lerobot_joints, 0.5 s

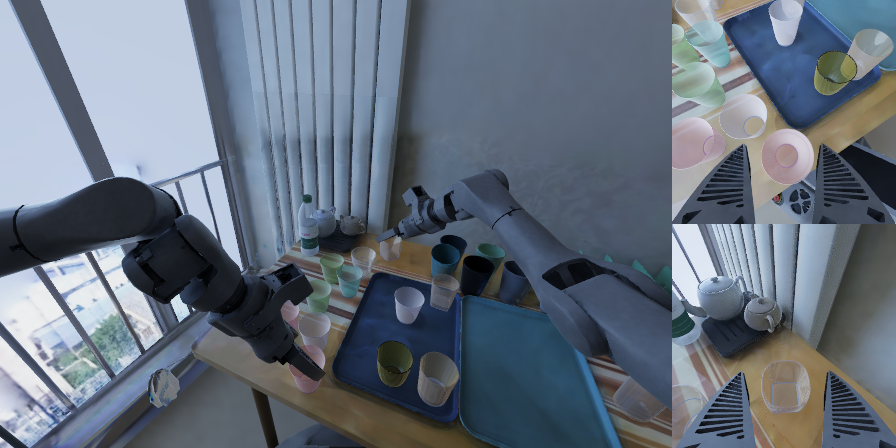R joints -22 -21 -25 -70 19 -61 21, 653 -161 91, 64 30 -70, 43 -90 0, 103. L joints 12 74 61 -146 -116 66 36, 217 90 93, 25 -34 -90, -82 -58 -1, 93. Base. Camera -118 26 580, 87 1 -50, 0 -100 0
{"right_j1.pos": -22.3, "right_j2.pos": -21.3, "right_j3.pos": -25.2, "right_j4.pos": -69.6, "right_j5.pos": 18.8, "right_j6.pos": -61.4, "right_j7.pos": 21.0, "right_grip.pos": 86, "left_j1.pos": 12.1, "left_j2.pos": 74.4, "left_j3.pos": 60.8, "left_j4.pos": -145.6, "left_j5.pos": -115.7, "left_j6.pos": 66.4, "left_j7.pos": 36.5, "left_grip.pos": 77, "forward.pos": 0.0, "left.pos": 0.0, "turn_left.pos": 0.0}

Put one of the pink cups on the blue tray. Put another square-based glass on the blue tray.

{"right_j1.pos": -23.8, "right_j2.pos": -20.6, "right_j3.pos": -25.4, "right_j4.pos": -67.4, "right_j5.pos": 18.4, "right_j6.pos": -58.4, "right_j7.pos": 20.1, "right_grip.pos": 81, "left_j1.pos": 15.6, "left_j2.pos": 74.2, "left_j3.pos": 61.5, "left_j4.pos": -145.6, "left_j5.pos": -110.4, "left_j6.pos": 65.3, "left_j7.pos": 34.3, "left_grip.pos": 77, "forward.pos": 0.0, "left.pos": 0.0, "turn_left.pos": 0.0}
